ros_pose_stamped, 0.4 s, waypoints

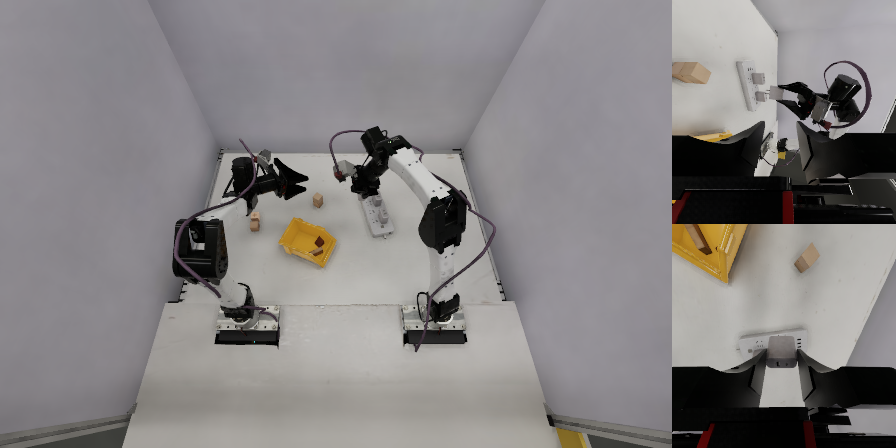R 408 -81 177, 8 45 -89, 98 14 16, 48. L 393 130 235, 51 -83 -23, 4 -24 97, 54. Camera -184 18 974, 49 0 -87, 0 -100 0
right_pose: {position: {x: 0.4079, y: -0.0813, z: 0.1768}, orientation: {x: -0.623, y: -0.746, z: -0.204, w: 0.116}}
right_gripper: {position: 0.0480}
left_pose: {position: {x: 0.3929, y: 0.1304, z: 0.2352}, orientation: {x: 0.763, y: 0.178, z: 0.197, w: 0.589}}
left_gripper: {position: 0.0536}

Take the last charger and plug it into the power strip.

right_pose: {position: {x: 0.4047, y: -0.1007, z: 0.1453}, orientation: {x: -0.624, y: -0.779, z: -0.058, w: 0.021}}
right_gripper: {position: 0.0039}
left_pose: {position: {x: 0.3929, y: 0.1304, z: 0.2353}, orientation: {x: 0.763, y: 0.178, z: 0.197, w: 0.589}}
left_gripper: {position: 0.0540}
